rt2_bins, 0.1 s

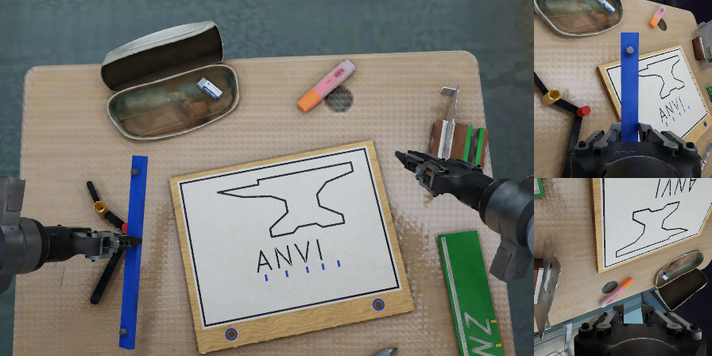R 482 -176 162, 59 53 -61, -20 83 53, 23. L 376 243 130, 18 -61 -77, -28 -79 55, 24. Camera 110 50 1324, 28 -1 -96, -4 -100 0

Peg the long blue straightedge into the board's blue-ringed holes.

0 125 134 131 137 126 136 180 131 118 133 118 124 127 225
